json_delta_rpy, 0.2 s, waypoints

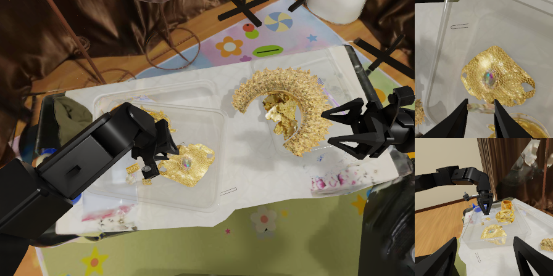R 602 -133 257, 3 100 4, 98 -2 -20, 65. L 597 219 123, -7 -44 -90, -29 87 -40, 29. Base. Camera 351 79 735, 43 7 -90, 3 -100 -6

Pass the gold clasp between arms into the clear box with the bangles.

{"right": {"position": {"x": 0.0, "y": 0.1, "z": 0.0}}, "left": {"position": {"x": -1.0, "y": 18.1, "z": -11.3}, "rotation": {"roll": 4.5, "pitch": 0.4, "yaw": 0.0}, "grip": 0.15}}
